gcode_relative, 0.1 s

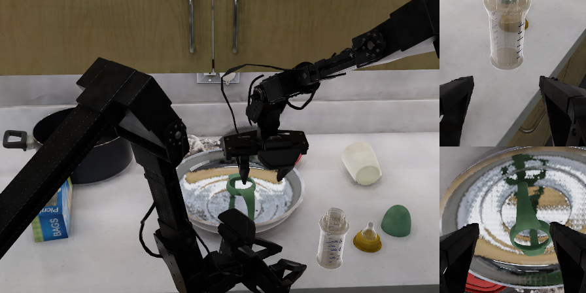R 492 -83 150, 21 1 -98, -9 100 -1, 60. L 352 -119 72, 56 -79 -25, -82 -57 0, 56. Camera -293 24 670, 87 -3 -49, -3 -100 0

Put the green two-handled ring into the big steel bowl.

T1 G91 G1 X-1.2 Y-0.9 Z2.5 A0.0 B0.0 C0.0 S60.3
T2 G91 G1 X0.0 Y0.0 Z0.0 A0.0 B0.0 C0.0 S56.7
